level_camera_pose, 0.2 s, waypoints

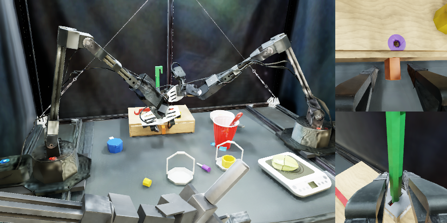R -34 387 1127, -80 18 57, 58 0 82, 16. L -13 480 959, 9 74 67, 96 -25 15, 35. Camera 525, 0 39 92, 100 -1 0
R492597532420518557558500582016 L497620490509574567596475515035

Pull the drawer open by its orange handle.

R492596532420518557558500582003 L497620490509574567596475515036
